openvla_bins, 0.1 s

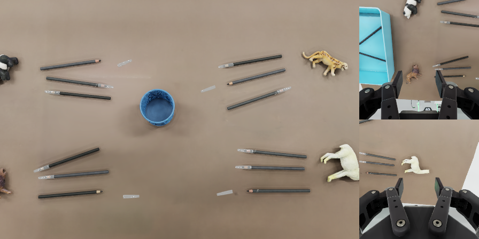R 470 -18 526, 0 19 98, 100 -10 2, 56. L -448 -34 580, -7 17 98, 100 1 7, 57. Camera 883, 1 -12 -99

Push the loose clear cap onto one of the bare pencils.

116 122 145 129 121 106 91 149 125 135 131 136 146 117
